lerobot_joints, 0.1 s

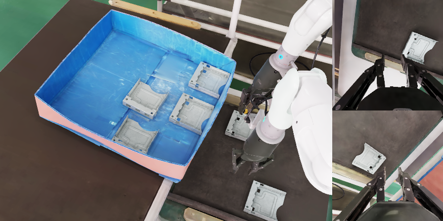R joints 135 -69 -94 76 -85 -84 15, 492 -130 244, 26 9 -96, 74 63 26, 28. L joints -139 76 99 -77 78 84 -82, 436 95 235, 15 -2 -99, -94 -33 -13, 39. Camera 431 698 1239, 24 -57 -79, -92 -39 0
{"right_j1.pos": 134.7, "right_j2.pos": -69.1, "right_j3.pos": -94.4, "right_j4.pos": 76.0, "right_j5.pos": -85.0, "right_j6.pos": -83.6, "right_j7.pos": 14.9, "right_grip.pos": 29, "left_j1.pos": -138.8, "left_j2.pos": 76.2, "left_j3.pos": 99.5, "left_j4.pos": -76.6, "left_j5.pos": 78.5, "left_j6.pos": 84.2, "left_j7.pos": -82.3, "left_grip.pos": 40}

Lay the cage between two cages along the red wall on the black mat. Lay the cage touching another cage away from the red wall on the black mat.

{"right_j1.pos": 140.7, "right_j2.pos": -68.2, "right_j3.pos": -92.4, "right_j4.pos": 74.9, "right_j5.pos": -81.1, "right_j6.pos": -85.7, "right_j7.pos": 34.5, "right_grip.pos": 29, "left_j1.pos": -145.5, "left_j2.pos": 74.3, "left_j3.pos": 98.4, "left_j4.pos": -75.9, "left_j5.pos": 78.6, "left_j6.pos": 85.2, "left_j7.pos": -90.5, "left_grip.pos": 40}
